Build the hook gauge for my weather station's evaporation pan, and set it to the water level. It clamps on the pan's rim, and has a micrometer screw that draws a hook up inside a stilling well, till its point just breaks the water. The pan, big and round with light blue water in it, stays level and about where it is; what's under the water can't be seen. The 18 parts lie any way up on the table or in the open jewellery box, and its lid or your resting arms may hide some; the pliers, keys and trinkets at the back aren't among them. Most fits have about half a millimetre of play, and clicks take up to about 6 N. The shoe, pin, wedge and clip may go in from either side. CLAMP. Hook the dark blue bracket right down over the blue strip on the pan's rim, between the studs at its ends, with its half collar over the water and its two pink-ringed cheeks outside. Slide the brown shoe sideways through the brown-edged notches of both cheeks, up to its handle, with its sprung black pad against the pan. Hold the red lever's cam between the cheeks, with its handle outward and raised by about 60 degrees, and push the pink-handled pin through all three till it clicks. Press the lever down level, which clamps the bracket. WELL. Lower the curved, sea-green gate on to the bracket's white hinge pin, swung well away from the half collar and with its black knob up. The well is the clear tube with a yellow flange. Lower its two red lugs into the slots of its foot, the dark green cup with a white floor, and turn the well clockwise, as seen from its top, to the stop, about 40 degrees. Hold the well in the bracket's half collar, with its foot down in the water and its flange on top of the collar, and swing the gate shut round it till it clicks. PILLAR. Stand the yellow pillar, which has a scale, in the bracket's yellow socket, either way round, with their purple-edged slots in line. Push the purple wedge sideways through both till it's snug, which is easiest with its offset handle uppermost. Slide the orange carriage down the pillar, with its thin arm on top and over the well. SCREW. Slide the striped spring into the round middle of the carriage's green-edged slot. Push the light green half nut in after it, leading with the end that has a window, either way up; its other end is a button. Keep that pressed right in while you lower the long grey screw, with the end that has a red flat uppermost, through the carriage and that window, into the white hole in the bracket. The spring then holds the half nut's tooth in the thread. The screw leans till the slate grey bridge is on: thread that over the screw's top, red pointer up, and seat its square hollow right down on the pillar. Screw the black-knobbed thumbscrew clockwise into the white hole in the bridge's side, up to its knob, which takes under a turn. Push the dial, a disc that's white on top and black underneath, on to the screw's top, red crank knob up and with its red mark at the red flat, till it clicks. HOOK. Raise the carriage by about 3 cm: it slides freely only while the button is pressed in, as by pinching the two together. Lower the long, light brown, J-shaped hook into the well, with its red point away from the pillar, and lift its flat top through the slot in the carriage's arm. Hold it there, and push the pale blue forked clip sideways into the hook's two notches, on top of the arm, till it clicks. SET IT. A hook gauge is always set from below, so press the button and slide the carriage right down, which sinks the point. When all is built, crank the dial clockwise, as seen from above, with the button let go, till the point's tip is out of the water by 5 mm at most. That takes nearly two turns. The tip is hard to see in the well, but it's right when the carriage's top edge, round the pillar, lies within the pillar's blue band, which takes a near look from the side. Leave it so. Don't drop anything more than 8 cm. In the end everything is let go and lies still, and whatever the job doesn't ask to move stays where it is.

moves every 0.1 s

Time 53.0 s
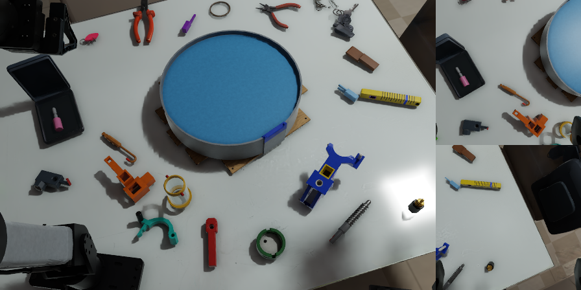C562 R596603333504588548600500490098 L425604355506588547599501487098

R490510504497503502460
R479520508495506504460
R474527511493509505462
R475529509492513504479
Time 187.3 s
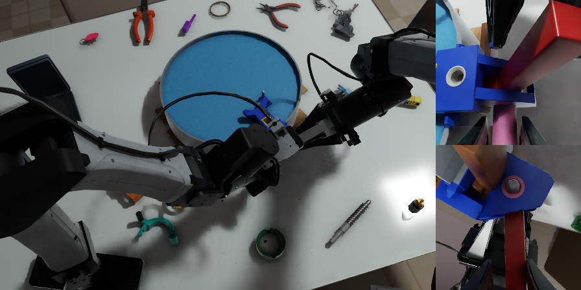C562 R523657337413540471548553430025 L514670339549567556555526421025

R502503500
R501503500
hold
hold
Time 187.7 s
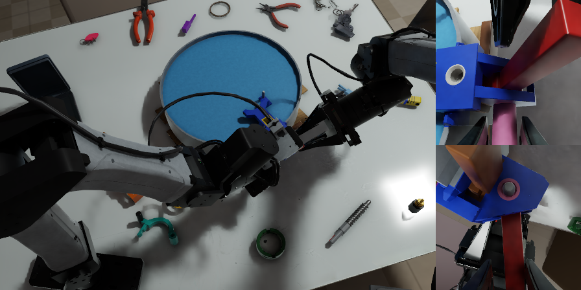C562 R524657337414542470550552430025 L514670339549567556555526421025

hold
R511496504 L493490490500500500505
R523490508 L486480481500500499505
R522493509 L490479485
R529501516503505500500 L499471494502502499500
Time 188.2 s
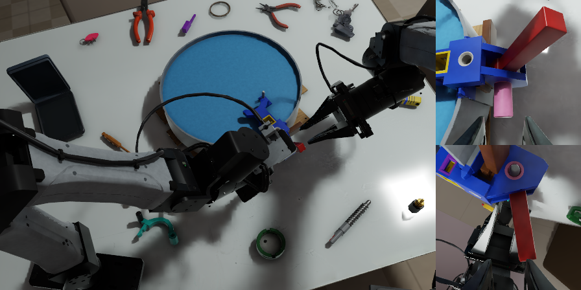C562 R528653338414542470549552430025 L510665334549568555554526420029

R533505516501507500500 L501469500503504504500
R532505515499508499500 L507464504504505502500
R535506517499510500500 L519457509505508500500
R537507516498512500500 L521464508504511504500
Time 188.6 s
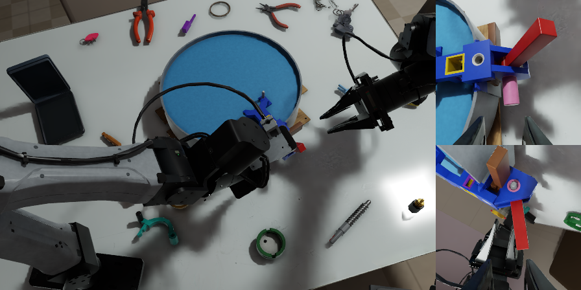C562 R538652343412542480542553427025 L509658333546571552547530417029

R537508515497512500500 L519472506503512506500
R540507514497513500500 L519476508503513506500
R540507513497513500500 L517482508502514507500
R539507511497513501500 L517487508501514508500
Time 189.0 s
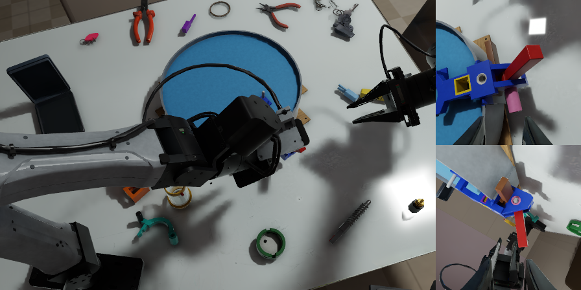C562 R551652348410543493532553422025 L511652333546575547533535412029

R526507507497509501500 L518489507500516509500
R513507503497504501500 L519488507500518511500
R504507500497501501500 L520488507499521511500
R503507500497501501500 L520489508499522510500
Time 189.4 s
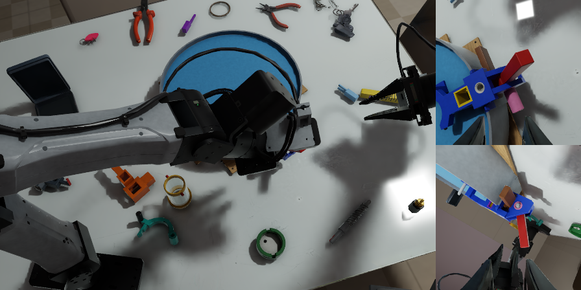C562 R555652349410543497528554420025 L514650334542583537513535407029

R503506500497501501500 L520491507498523509500
R503506500497501501500 L519493506498524509500
R503505500 L519494506497524508500
R503503501 L519495506496525507500
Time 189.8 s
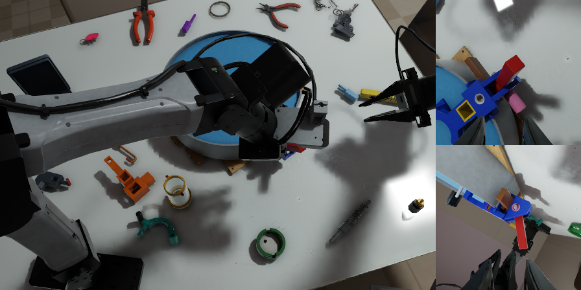C562 R555654349409542496527552419025 L516649334537590524488530405029

R502501501 L518496506495525506500
L518497506494525505500
L517497506493525504500
L517498506493526502500
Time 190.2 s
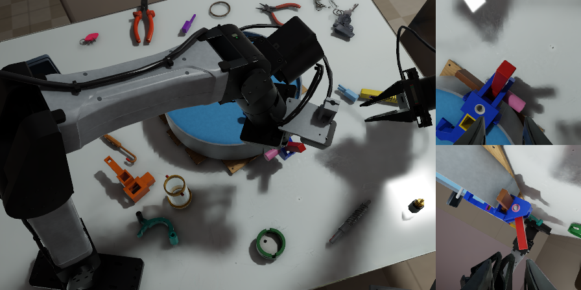C562 R555654349409542497527552419025 L518648335532595508464520409029

L516499506492526500500
L516500505491526499500
L516501504490526498500
L516502504489526497500
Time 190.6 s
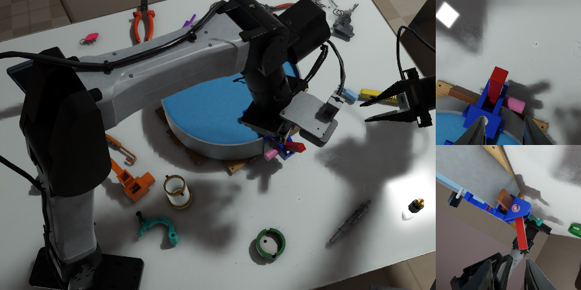C562 R556654349409542497527552419025 L520648335527596490443508419029

L515503505489525495500
L514504505488524493500
L513504505487524491500
L513504505486523489500
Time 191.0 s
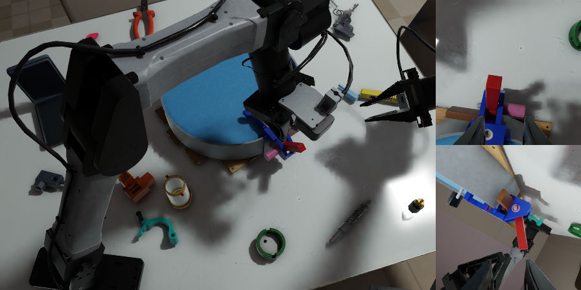C562 R556654349409542497527552419025 L521649335524593471426498433029

L513504505491517490500
L512503504495511491500
L510502502497506493500
L509501502498503495500
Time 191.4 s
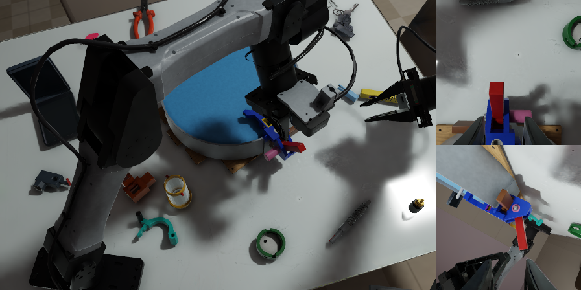C562 R556654349409542497527552419025 L522649335526590464419500442029

L508503503498501497500
L507503503498500497500
L505504503
L503503502
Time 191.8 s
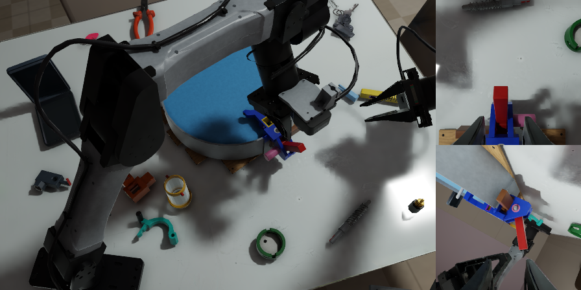C562 R556654349409542497527552419025 L523649335527589462418500442029

L502502502
hold
hold
hold
L502505499
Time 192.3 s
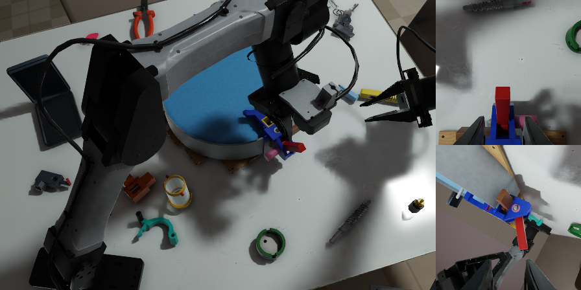C562 R556654349409542497527552419025 L524649336528588462419501442029

L505511496
L504515493
L501518488498500503500
L499516487498500503500
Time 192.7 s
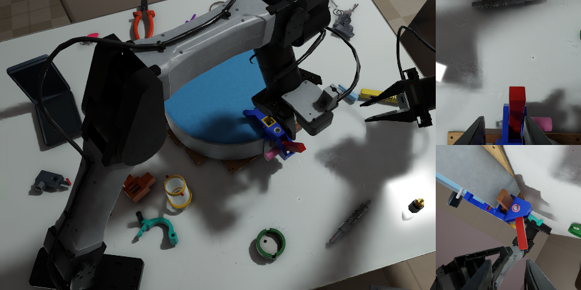C562 R556654349409542497527552419025 L526653337531588464419505442029

L499511487498500503500
L499509486498500503500
L500508486499500503500
L500510485498500503500
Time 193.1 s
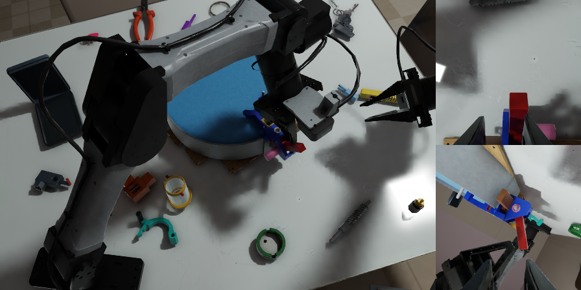C562 R556654349409542497527552419025 L527655336530588464419504442029

L500509485499500503500
L499508487499500503500
L498505488499500503500
L497502490
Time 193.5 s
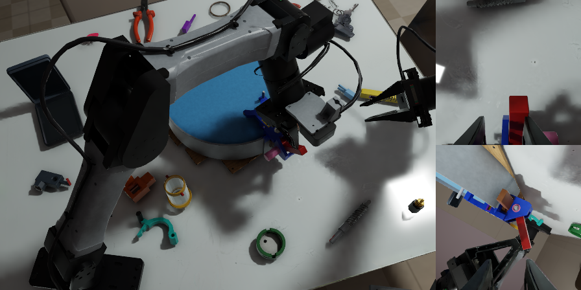C562 R556654349409542497527552419025 L527657335530588464418504442029

L497502490
L497502490
L497502490
L498500492
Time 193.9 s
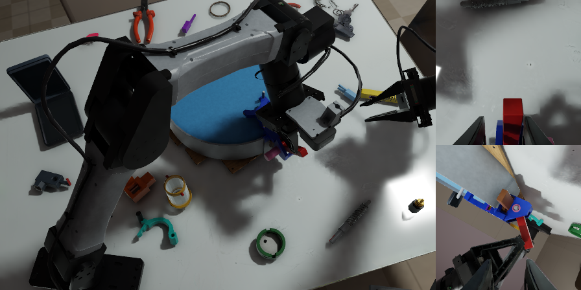C562 R556654349409542497527552419025 L527659333528588462418501442029

L498497496
L498496500
L499494502
L499494502
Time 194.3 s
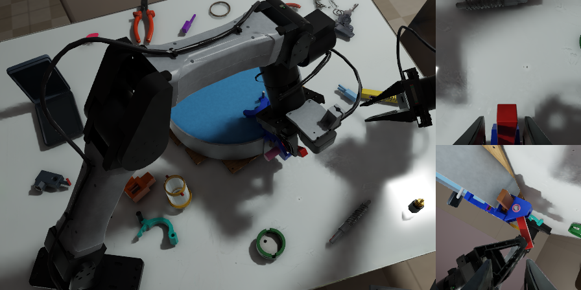C562 R556654349409542497527552419025 L527659332527588462418500442029

L500496502
L500498501
hold
hold
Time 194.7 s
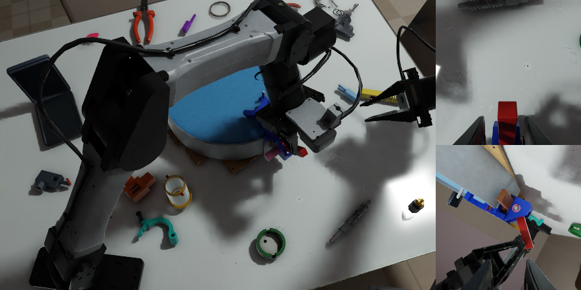C562 R556654349409542497527552419025 L527658333528589463418502442029

L500500500500500500494
L500500500500500500494
L500500500500500500488
L500500500500500500488
